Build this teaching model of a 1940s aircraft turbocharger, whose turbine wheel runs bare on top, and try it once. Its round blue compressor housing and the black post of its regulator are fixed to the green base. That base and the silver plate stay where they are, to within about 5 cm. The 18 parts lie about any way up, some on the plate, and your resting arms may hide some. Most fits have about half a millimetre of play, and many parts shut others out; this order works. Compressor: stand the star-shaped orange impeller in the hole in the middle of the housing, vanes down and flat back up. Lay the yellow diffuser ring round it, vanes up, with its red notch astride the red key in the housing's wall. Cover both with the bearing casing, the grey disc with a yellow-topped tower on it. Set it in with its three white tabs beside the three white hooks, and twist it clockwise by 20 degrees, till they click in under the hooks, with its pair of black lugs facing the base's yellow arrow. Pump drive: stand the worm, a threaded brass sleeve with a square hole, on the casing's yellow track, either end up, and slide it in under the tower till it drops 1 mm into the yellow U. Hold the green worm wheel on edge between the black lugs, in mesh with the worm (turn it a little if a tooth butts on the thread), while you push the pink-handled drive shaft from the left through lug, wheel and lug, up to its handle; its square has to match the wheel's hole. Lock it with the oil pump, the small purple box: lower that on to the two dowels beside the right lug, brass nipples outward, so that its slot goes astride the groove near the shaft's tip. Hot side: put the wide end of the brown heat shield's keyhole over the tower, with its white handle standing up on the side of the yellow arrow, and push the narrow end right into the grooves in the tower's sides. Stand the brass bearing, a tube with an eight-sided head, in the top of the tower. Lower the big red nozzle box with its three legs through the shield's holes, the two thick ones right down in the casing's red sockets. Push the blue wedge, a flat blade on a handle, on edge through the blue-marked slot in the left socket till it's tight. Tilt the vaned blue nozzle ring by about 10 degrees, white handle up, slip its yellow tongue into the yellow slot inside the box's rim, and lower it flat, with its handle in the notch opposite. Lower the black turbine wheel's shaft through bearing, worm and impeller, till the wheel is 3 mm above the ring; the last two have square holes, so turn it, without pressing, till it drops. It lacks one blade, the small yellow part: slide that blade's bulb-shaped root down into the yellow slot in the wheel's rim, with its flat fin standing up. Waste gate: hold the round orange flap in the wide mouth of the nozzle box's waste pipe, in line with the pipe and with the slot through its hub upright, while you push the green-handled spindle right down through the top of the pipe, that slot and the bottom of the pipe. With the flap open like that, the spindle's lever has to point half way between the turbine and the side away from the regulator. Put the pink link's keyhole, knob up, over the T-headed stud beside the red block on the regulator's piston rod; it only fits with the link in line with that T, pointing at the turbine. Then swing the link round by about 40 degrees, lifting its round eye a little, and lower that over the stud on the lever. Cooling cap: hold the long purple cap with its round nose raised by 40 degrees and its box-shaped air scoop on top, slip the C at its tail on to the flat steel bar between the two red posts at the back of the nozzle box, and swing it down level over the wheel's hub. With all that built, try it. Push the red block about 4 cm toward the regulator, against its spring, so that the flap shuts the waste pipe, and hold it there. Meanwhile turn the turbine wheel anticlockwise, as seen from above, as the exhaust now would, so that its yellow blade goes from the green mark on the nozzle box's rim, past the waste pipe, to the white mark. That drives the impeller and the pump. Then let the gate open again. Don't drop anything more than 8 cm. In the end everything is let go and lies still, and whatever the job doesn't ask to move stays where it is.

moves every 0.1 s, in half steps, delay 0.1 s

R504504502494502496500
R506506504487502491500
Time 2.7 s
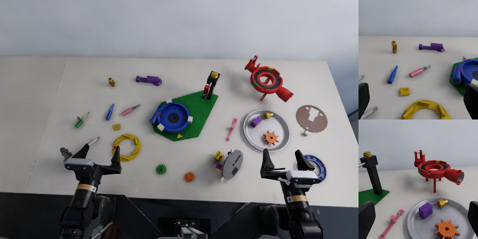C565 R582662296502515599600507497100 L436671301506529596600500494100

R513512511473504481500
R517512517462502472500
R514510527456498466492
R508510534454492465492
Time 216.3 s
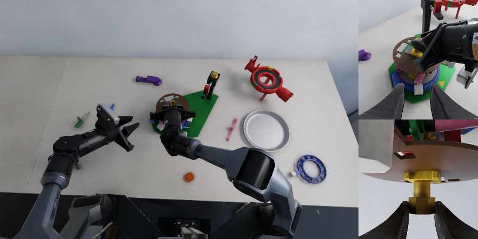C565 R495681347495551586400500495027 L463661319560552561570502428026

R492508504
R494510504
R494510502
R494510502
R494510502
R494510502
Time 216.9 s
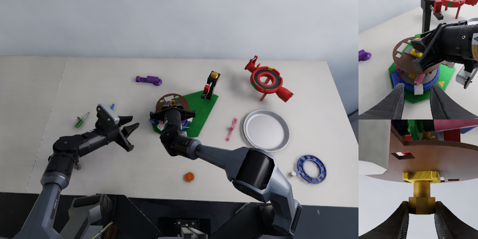C565 R495681348495551586400499495027 L463661319560552561570502428026

R494510502
R494510502
R496508502
R498508502
hold
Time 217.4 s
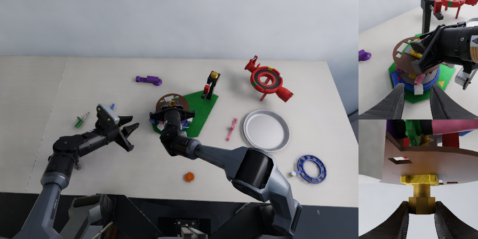C565 R494682348494551586400499494027 L463661319560552561570502428026

hold
R498496500
R498496500
R500496500
R500496500
R498496500
R498496500
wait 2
R500502500502502504490
R500506500506504506490
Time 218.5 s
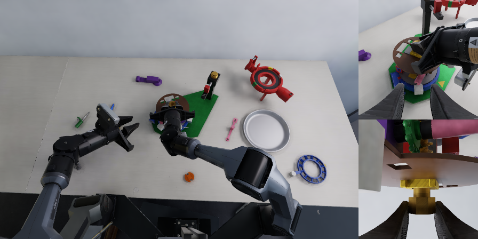C565 R494683348494552585400498494027 L463661319560552561570502428026

R500514500504502502490
R500518498
R500518500502498494490
R500516500502498494490
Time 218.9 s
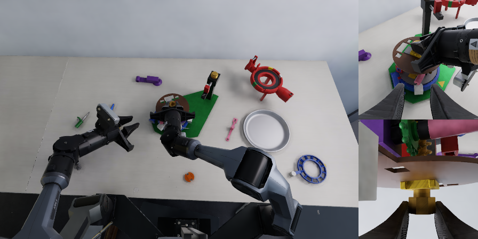C565 R494683348494550586400495496027 L463661319560552561570502428026

R498516500502498494490
R498514498500498494490
R498512500
R500512500
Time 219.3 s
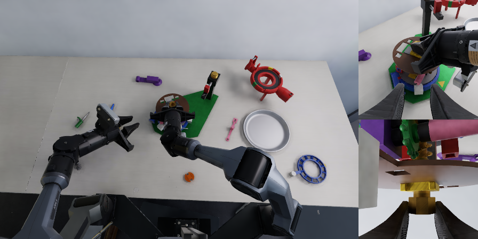C565 R494684348494551586400496496027 L463661319560552561570502428026

R500508500
hold
hold
R500502500502500498514
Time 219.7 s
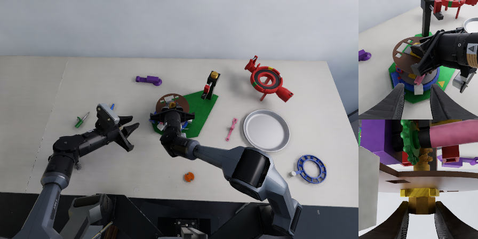C565 R494685348495551586400497495027 L463661319560552561570502428026

R500502500502500498512
R502500500500500500507
hold
hold
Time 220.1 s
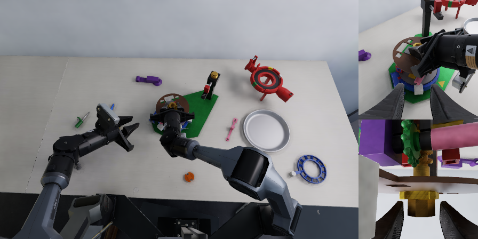C565 R494686348494550586400499494038 L463661319560552561570502428026

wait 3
R504494494
R503492488500502500500
R507486476
R510482463500504498500
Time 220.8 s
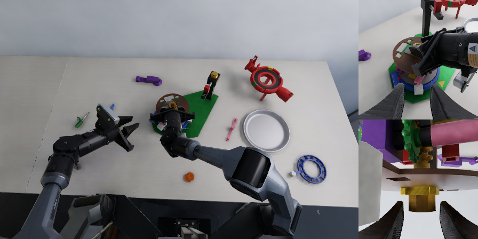C565 R494684347494550586400498495038 L463661319560552561570502428026

R506482460
R500482462500500498500
R501490476
R503496488
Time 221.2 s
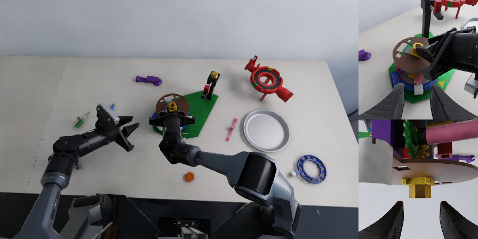C565 R494681341494550586400497495038 L463661319560552561570502428026

R506500496
R506502498
R506500498
R504500498
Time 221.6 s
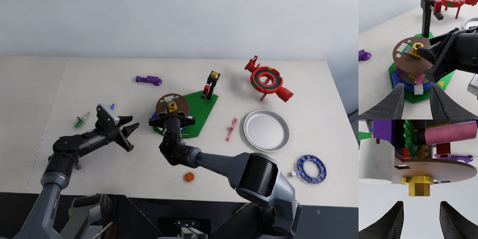C565 R494681341494550586400498495038 L463661319560552561570502428026

hold
hold
hold
hold
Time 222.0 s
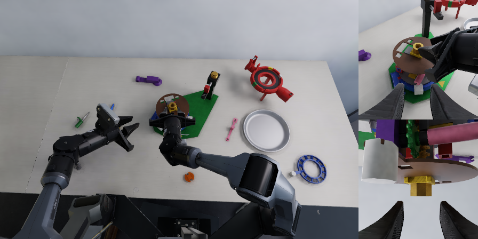C565 R494681340495550586400498495038 L463661319560552561570502428026

R504480508500504508500
R509460516503510516500
R518414531506516530506
R523374545508522544506
R535340552509526554508
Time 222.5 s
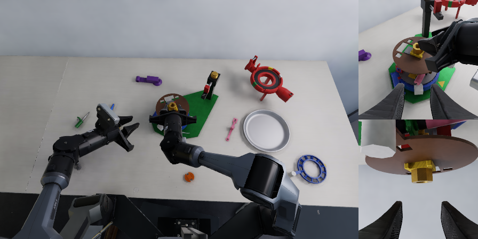C565 R496671343494548587401487500043 L463661319560552561570502428026

R543326552511526557505
R553324543511524557507
R556326537513522555505
R564332528513520553505
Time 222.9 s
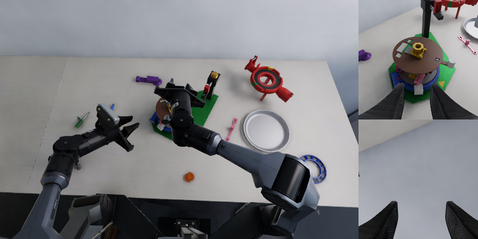C565 R503642350493540591411456512052 L463661319560552561570502428026

R569338520513518553500
R578390526501522550500
R582440533491524547500
R589524549472530540500
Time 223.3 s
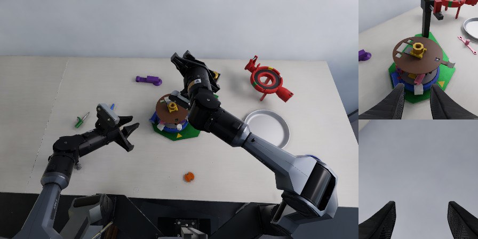C565 R514622354494536593429433522055 L463661319560552561570502428026

R591582559460534536500
R598614561452538537500
R597630559450540537500
R599634551450544543500
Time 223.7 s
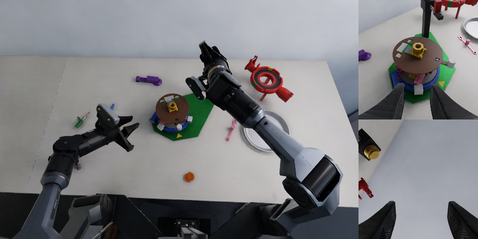C565 R532638362505559581451431553055 L463661319560552561570502428026

R603630544451546549500
R606626538451550557500
R606622534453554563500
R608614530458558570500
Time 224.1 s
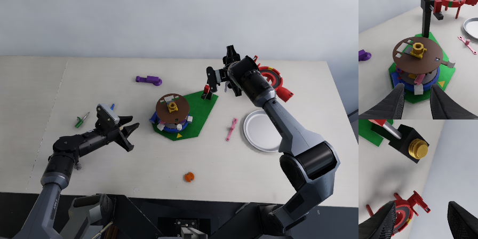C565 R550660367505582557489443582055 L463661319560552561570502428026

R608606528460562574500
R610590528466566580500
R612578530473568582500
R614558532480566579500
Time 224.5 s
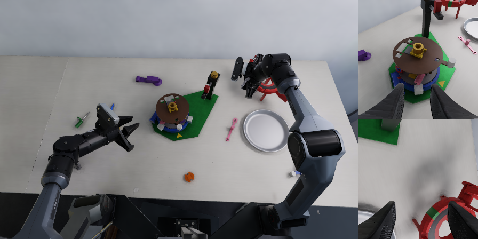C565 R570676370486591539542470586055 L463661319560552561570502428026

R616544534486566575500
R598528529493552556500
R579518524498538538500
R549510517501520518500
